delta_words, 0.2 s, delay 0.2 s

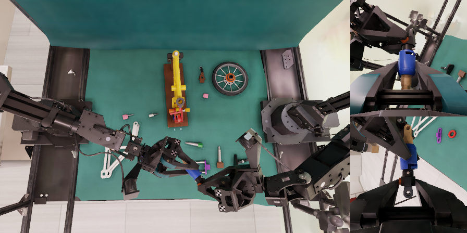R 82 475 -70, -80 60 -9, 56 78 27, 25. L 53 485 -30, 93 12 -36, -26 88 -39, 27. Camera 793, 2 97 22, 100 -2 0

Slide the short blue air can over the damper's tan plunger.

R right 0 tipaway 0 close 25 L right 4 up 2 near 6 tipaway 0 close 27
